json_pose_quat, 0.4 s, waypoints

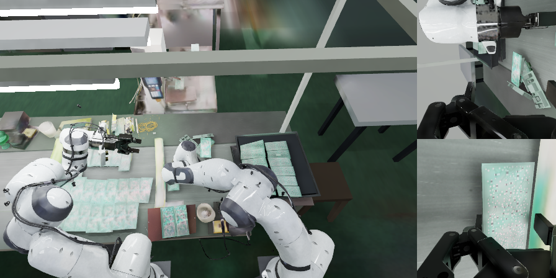R 489 209 28, -2 32 -95, -7 94 32, 67. L 562 347 256, 0 -94 -34, 1 34 -94, 88. Camera -88 40 1250, 57 -3 -82, -4 -100 0
{"right": {"position": [0.489, 0.209, 0.028], "rotation": [0.006, 0.038, -0.986, -0.163], "gripper": 0.067}, "left": {"position": [0.562, 0.347, 0.256], "rotation": [0.003, 0.002, 0.818, -0.576], "gripper": 0.088}}

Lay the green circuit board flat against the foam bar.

{"right": {"position": [0.486, 0.226, 0.029], "rotation": [0.007, 0.041, -0.984, -0.172]}}
